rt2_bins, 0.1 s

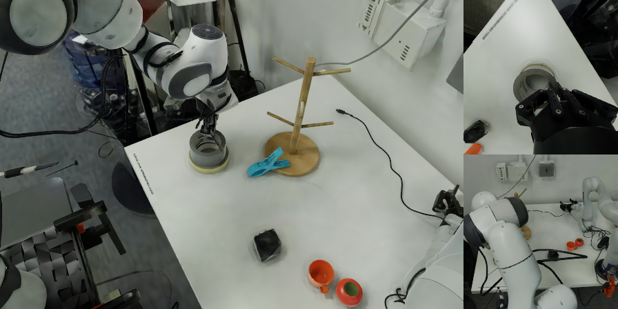R 573 249 62, -1 3 -100, 65 76 2, 14. Camera 288 -407 865, 29 55 -78, 88 -47 0

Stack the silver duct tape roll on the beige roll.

0 128 128 128 128 128 128 255
